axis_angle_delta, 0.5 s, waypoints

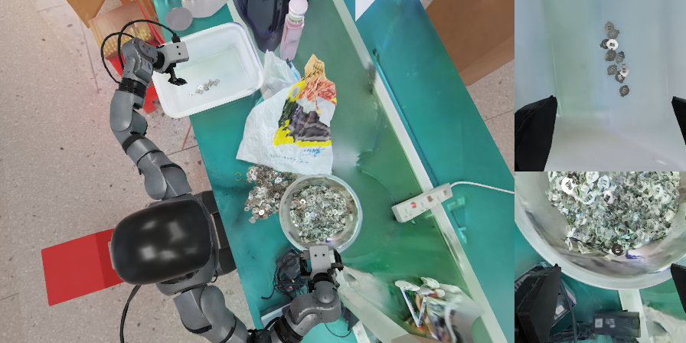R 315 -149 142, 28 45 -85, 96 -18 22, 80. L 68 525 171, 43 18 -89, -2 -98 -21, 79. Camera 173 9 875, 5 17 -98, 96 -29 0

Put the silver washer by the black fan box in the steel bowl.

done
